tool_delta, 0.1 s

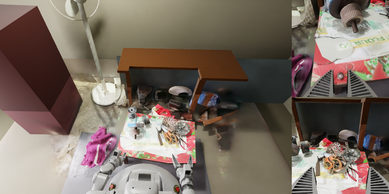R 263 1123 416, 5 37 93, 100 -2 -5, 119. L -199 1320 513, 21 71 67, 96 -1 -29, 32. Camera 1337, 0 75 66, 100 0 0

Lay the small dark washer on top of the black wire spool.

L499500502500500501501
